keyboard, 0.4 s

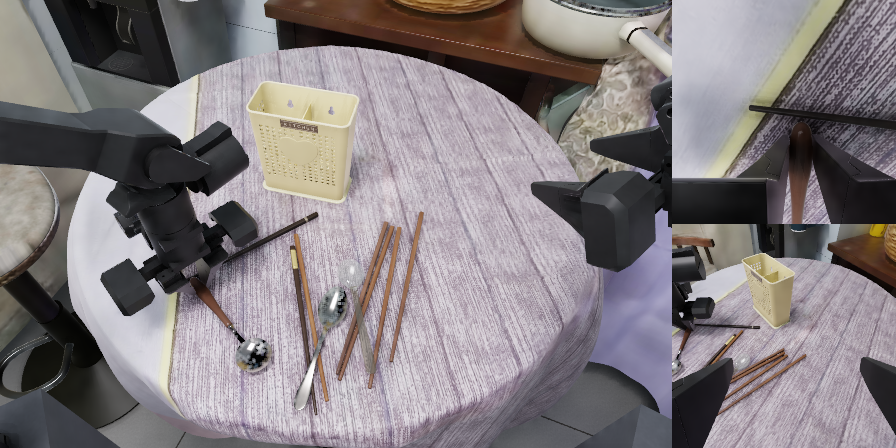R 213 285 299, -54 50 67, 78 0 62, 86. L -184 537 334, -1 100 0, 75 1 66, 12. Camera 550, 0 77 64, 100 -1 0

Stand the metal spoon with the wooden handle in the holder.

L> r12 x12
